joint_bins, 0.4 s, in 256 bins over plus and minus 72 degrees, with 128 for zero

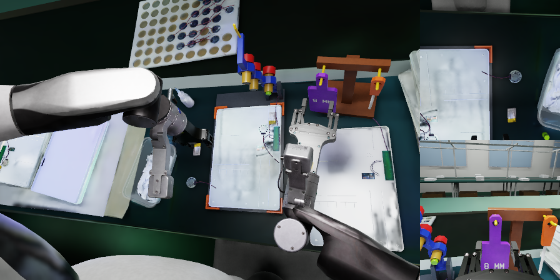R joints 11 46 -68 -119 23 -11 -80, 408 -181 177, 99 -16 4, -17 -99 1, 44. L joints -109 28 123 -105 0 -15 -62, 350 94 121, 0 0 -100, -4 100 0, 40. Camera 145 -199 773, 29 36 -89, 11 -93 -34

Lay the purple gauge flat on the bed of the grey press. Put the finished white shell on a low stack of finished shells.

127 121 144 139 135 129 145 143 143 122 135 136 141 133 139 51
